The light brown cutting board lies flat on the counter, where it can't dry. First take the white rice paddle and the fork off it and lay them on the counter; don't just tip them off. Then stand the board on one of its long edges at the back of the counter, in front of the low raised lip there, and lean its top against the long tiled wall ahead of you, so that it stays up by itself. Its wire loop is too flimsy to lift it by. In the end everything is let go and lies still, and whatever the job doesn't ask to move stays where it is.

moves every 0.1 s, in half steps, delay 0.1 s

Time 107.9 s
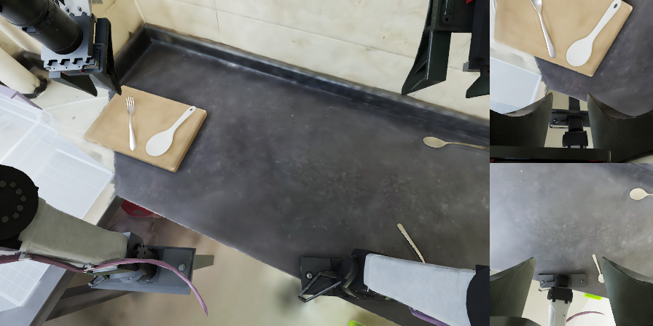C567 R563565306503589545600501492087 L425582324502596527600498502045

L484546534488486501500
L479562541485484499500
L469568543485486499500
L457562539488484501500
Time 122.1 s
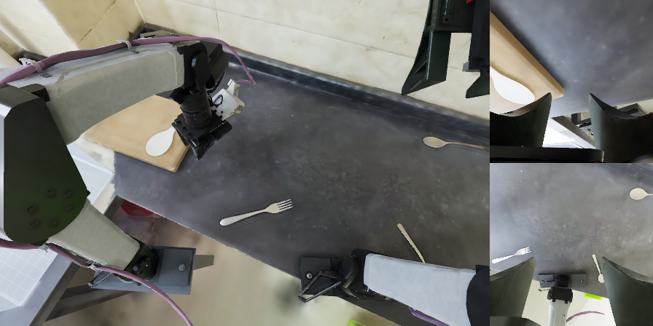C567 R563565306503589545600501492087 L459623311497600497566500425049

L464480558503484495500
L454482569505480494500
L468482554505484494500
L473486547505488494500
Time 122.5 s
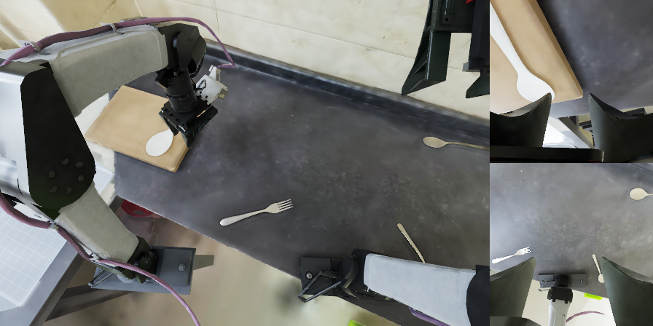C567 R563565306503589545600501492087 L451623320497600497574500433049

L477488544504490495500
L475492544504490495500
L479490539504492495500
L484488534504494495500
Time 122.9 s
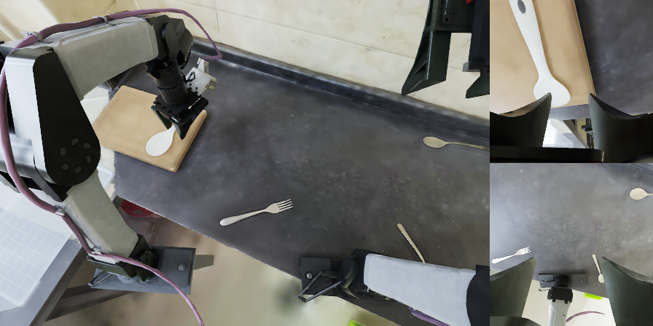C567 R563565306503589545600501492087 L445625326498600496579500439049

L493484525504496495500
L494486522504496495500
L497486521504498495500
L496488522504498495500
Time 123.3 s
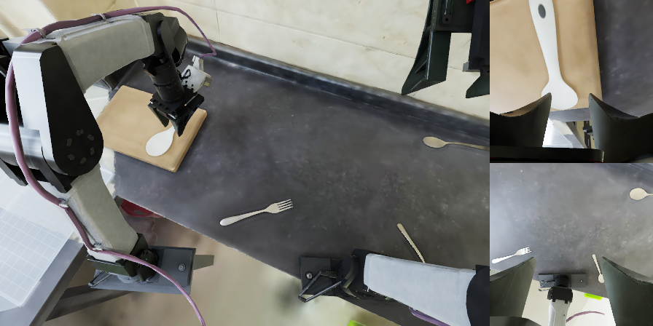C567 R563565306503589545600501492087 L443626329498600496581500441049

L493490523504498495500
L493490523505498494500
L493488523505498494500
L499484522507498494500
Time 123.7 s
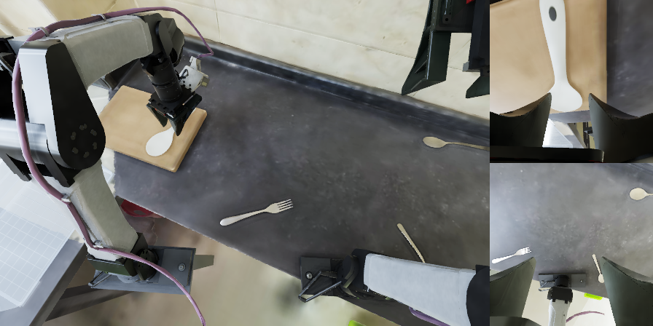C567 R563565306503589545600501492087 L441628330498600495582499443049

L505482518507500494500
L508482517507500494500
L508482517507500494500
L508482517507500494500
L508482517507500494500
